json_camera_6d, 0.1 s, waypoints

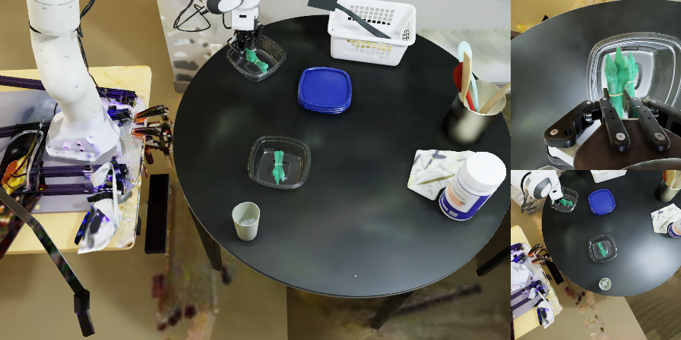R -30 -387 1567, 0 50 86, 75 -57 33, 23. Camera 1241, -1 -51 -86
{"arm": {"position": [-0.030, -0.387, 1.567], "rotation": [-0.658, -0.649, 0.382, 0.753, -0.569, 0.330], "gripper": 0.023}}

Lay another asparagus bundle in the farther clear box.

{"arm": {"position": [-0.018, -0.385, 1.568], "rotation": [-0.676, -0.629, 0.385, 0.737, -0.578, 0.350], "gripper": 0.000}}
